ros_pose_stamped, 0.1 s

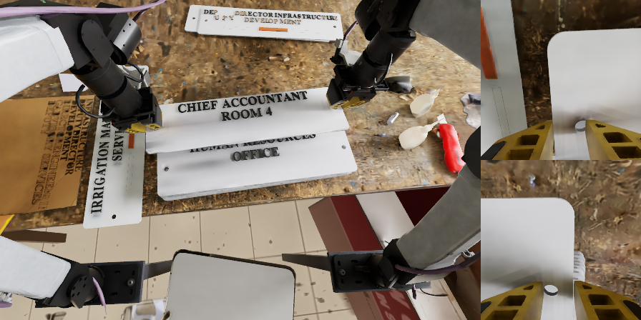R 370 -255 97, -6 14 -99, 9 -99 -14, 22. L 317 187 104, -2 -13 -99, 13 -98 13, 23. Camera 54 4 554, 36 -3 -93, -4 -100 2
right_pose: {position: {x: 0.3698, y: -0.2554, z: 0.0967}, orientation: {x: -0.996, y: -0.049, z: 0.028, w: 0.070}}
right_gripper: {position: 0.0220}
left_pose: {position: {x: 0.3169, y: 0.1874, z: 0.1038}, orientation: {x: 0.996, y: 0.066, z: -0.016, w: 0.066}}
left_gripper: {position: 0.0230}

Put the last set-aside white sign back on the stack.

right_pose: {position: {x: 0.3446, y: -0.2527, z: 0.0990}, orientation: {x: -0.994, y: -0.055, z: 0.012, w: 0.090}}
right_gripper: {position: 0.0223}
left_pose: {position: {x: 0.2947, y: 0.1638, z: 0.0995}, orientation: {x: 0.994, y: 0.064, z: -0.001, w: 0.091}}
left_gripper: {position: 0.0223}
